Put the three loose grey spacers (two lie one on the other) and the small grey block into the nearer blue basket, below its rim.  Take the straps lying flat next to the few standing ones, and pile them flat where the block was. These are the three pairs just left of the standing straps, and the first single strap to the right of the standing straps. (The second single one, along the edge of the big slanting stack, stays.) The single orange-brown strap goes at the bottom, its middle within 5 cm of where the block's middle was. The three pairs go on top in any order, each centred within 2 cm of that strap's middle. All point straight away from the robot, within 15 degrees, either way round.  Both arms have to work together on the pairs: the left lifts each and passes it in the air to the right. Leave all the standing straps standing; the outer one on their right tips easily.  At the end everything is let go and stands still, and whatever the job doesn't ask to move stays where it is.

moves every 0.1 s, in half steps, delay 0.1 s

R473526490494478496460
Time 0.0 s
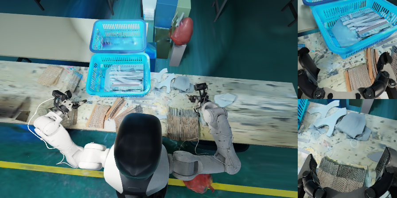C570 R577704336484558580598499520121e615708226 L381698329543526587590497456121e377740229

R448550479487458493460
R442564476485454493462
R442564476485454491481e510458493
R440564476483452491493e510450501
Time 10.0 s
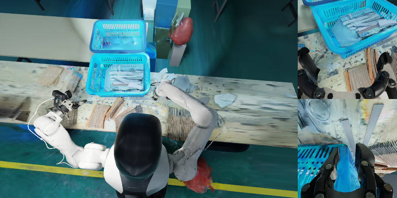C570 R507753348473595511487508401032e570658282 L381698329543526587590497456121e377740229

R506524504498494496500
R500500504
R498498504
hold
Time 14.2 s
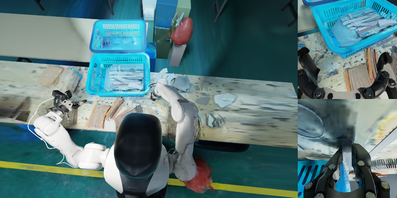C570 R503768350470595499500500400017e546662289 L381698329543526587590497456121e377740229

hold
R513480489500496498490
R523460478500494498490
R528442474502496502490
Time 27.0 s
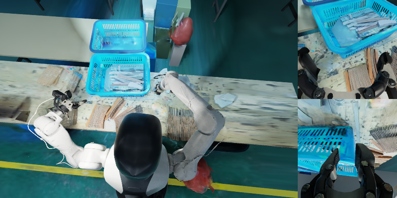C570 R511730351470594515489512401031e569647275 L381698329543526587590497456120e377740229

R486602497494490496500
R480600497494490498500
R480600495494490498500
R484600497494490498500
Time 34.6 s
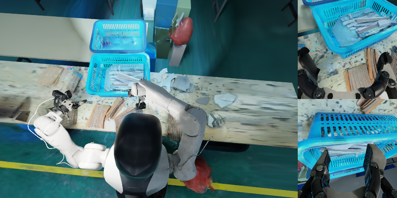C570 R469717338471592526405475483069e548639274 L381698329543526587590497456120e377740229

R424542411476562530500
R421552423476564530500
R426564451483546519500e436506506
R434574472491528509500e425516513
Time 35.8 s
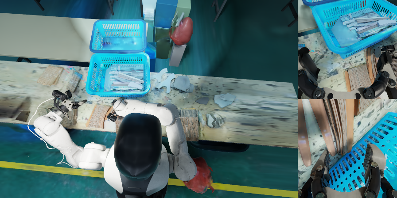C570 R431754328461586532427450546069e524665287 L381698329543526587590497456120e377740229

Re502510506
Re504510506
hold
hold
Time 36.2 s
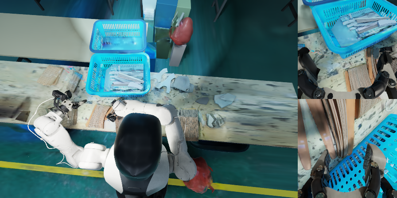C570 R431755328462586532427450546069e522668288 L381698329543526587590497456120e377740229

hold
R496504502
R494508504
R492510503
R496508500e511532513
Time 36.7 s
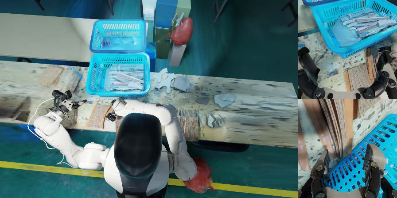C570 R430756329461586532427450547069e522669288 L381698329543526587590497456120e377740229

R496508500500498500500e515538517
R492510501
R494510502498498502500
R494512502
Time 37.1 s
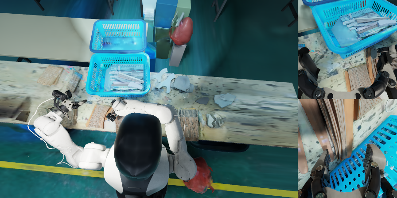C570 R429757330461586532427450546069e523674290 L381698329543526587590497456120e377740229

R496514502e503530508
R494512502e503536508
R494508500
R496508502
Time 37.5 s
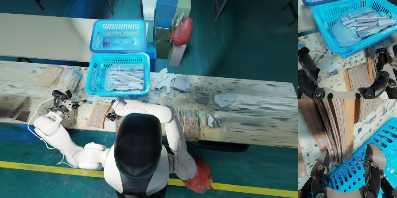C570 R428759330461586532426450545069e523678291 L381698329543526587590497456120e377740229

R496510504
R494512502
R496508500e502526504
R496508502e504528506
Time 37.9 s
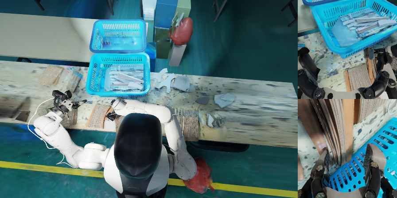C570 R427761331461586532426450545069e523680291 L381698329543526587590497456120e377740229

R494510502
R496512504
R496508498
R498508498
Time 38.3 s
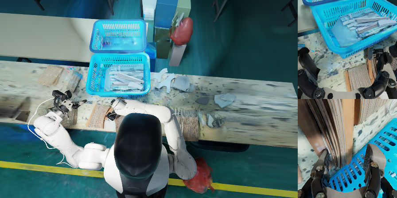C570 R427762332460586532427450546069e523684291 L381698329543526587590497456120e377740229

R496508500
R496510502e500524502
R498510500e502524502
R500510498
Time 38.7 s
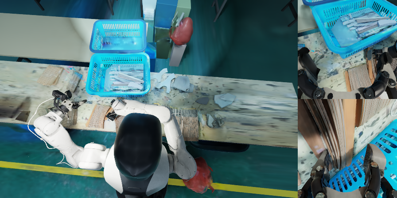C570 R426764332461586532426450545069e522686291 L381698329543526587590497456120e377740229

R500508500
R502508500
R500500500
hold
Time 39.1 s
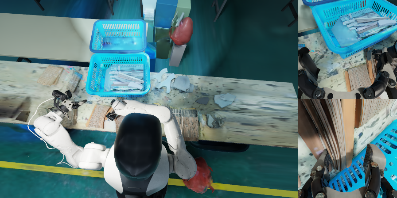C570 R426764332460586532427449545069e522687292 L381698329543526587590497456120e377740229

R500498500
hold
hold
R504500496
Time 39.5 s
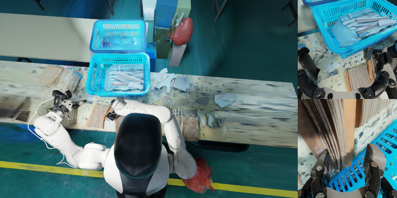C570 R426764332461586532427450546069e522687292 L381698329543526587590497456120e376740228

R508500493
R512498493 Le484480467
R514498493 Le477474457
R513500491 L516526495496512524460
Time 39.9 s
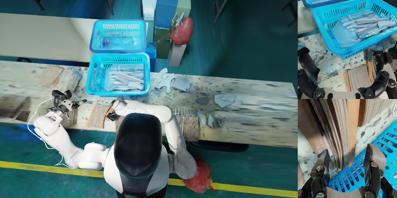C570 R427764331460586532427450545069e524687292 L381698329543525587590497456120e375738226

R513500491 L534540494497526546460
R513482489e522500506 L544546493498532554460e458444467
R515464487e526492506 L546548493498532554460e455436463
R527446478500500502468 L551554488494532555460
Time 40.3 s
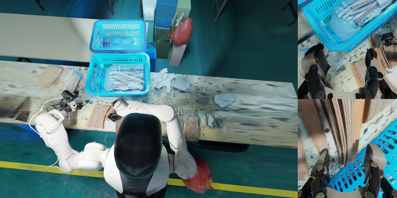C570 R430762329461586532426450546069e528685293 L387706327546541579578525442069e370732222

R542438473500500500468 L559552488494532555463
R571446477484512501480 L563546488503538550478
R593460480468524502500 L565542485509546543491e456400449
R607468489464530502500 L567540485511546539500e443344426
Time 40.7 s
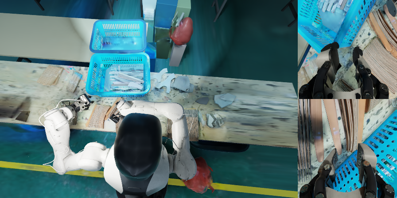C570 R441752324462589526430454555038e540680294 L395715326542557570549551429025e365724221

R609472488464528502500 L575556477509554549500e446332442
R610478490464530502500 L592568470508564554500e462372477
R608484491464532504500 L600572465508566554500e472412506
R601494489471536510500 L594568465507562550500
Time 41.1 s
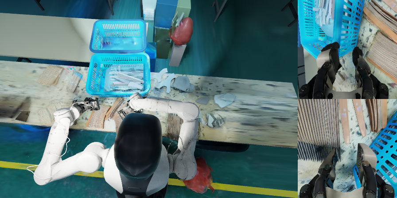C570 R463747320464593508446472579038e559676292 L404721325541563566508569428024e357704213

R597502489475540514500 L582560470507554542500
R595508485475540516500 L570556475504550536500
R595512485475540516500e607542451 L562554476500552530500
R595514483475540516500e602550443 L553550476498552526500e487452545
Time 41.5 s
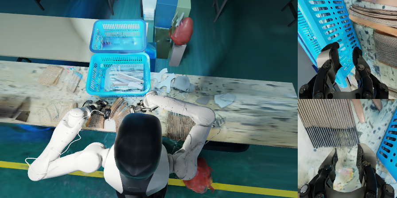C570 R483747318455590502474485595038e579678285 L416730323540571558461571441024e354697219

R593514482475540518500 L543548477496552526500
R555508488485524509500 L539548477496552526500
R518506495494506502500 L537548477494550526500
R500502496 L534550476494550526500
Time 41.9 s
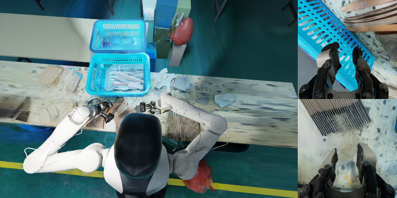C570 R497748316448585500496497600038e594685275 L422736323542577548430561464024e352689228

L535550478494552526500
L532552476494550526500
L530552476494550526500
L530554474494550528500
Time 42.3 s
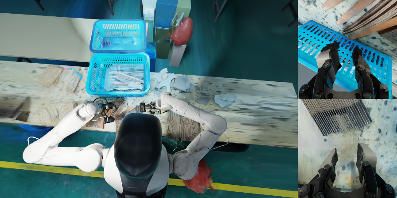C570 R496748315448585500495497600038e594685275 L427742324539584537411545493024e352684240

L528556474494550528500
L526556472492550529500
L524556472492548531500
L524556472494548530500
